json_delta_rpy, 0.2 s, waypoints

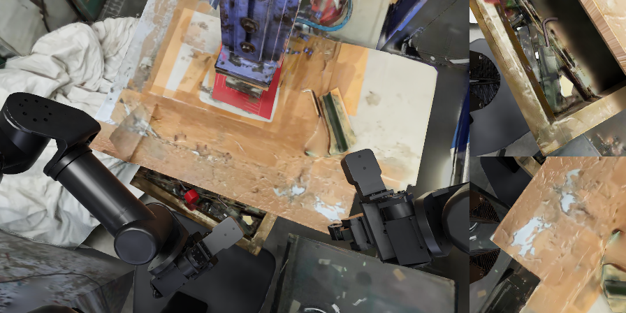R 301 -266 63, -1 0 -100, 62 -79 -1, 32. L 161 -13 -90, 22 -14 -97, -54 -84 0, 0. Camera 227 -41 760, 18 6 -98, 36 -93 1

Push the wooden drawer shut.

{"right": {"grip": 0.31}, "left": {"position": {"x": 17.4, "y": -3.0, "z": 0.6}, "rotation": {"roll": 0.0, "pitch": 0.1, "yaw": -0.2}}}
